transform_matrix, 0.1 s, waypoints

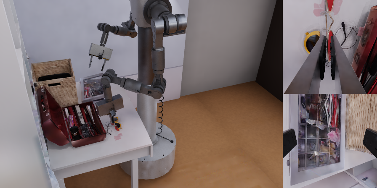R 352 -202 207, 40 35 -85, 91 -5 41, 94. L 331 326 93, -7 -1 -100, 97 23 -8, 5. Base. Camera 542 1782 1303, -22 -80 -56, -96 27 0
right matrix: -0.101 0.912 0.397 0.352 0.934 -0.050 0.353 -0.202 0.342 0.406 -0.847 0.207; gripper: 0.094
left matrix: -0.230 0.970 -0.074 0.331 0.973 0.230 -0.011 0.326 0.006 -0.075 -0.997 0.093; gripper: 0.005
base: 0.000 0.000 0.000

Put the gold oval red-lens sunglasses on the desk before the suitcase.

right matrix: -0.106 0.909 0.402 0.352 0.933 -0.049 0.357 -0.201 0.344 0.413 -0.843 0.206
left matrix: -0.219 0.953 -0.207 0.215 0.975 0.223 -0.008 0.369 0.038 -0.204 -0.978 0.065; gripper: 0.000
base: 0.000 0.000 0.008
